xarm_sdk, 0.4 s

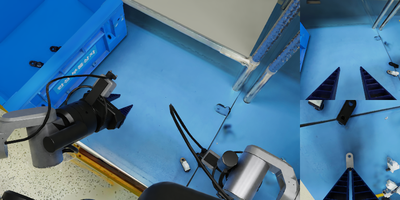R 248 -175 36, 2 -1 -100, 93 -36 2, 7. L 347 186 177, 65 -39 -65, -39 -91 16, 46. Camera 121 34 1132, 25 9 -96, 32 -95 0
right.set_servo_cartesian([248.4, -175.3, 36.3, 179.1, 0.0, 68.6])
right.set_gripper_position(60)
left.set_servo_cartesian([347.1, 186.2, 177.4, 166.5, -47.7, -13.1])
left.set_gripper_position(382)

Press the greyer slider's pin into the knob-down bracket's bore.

right.set_servo_cartesian([248.1, -175.1, 42.5, 179.1, 0.0, 68.6])
right.set_gripper_position(0)
left.set_servo_cartesian([352.7, 140.3, 184.2, 146.6, -29.1, 1.2])
left.set_gripper_position(282)
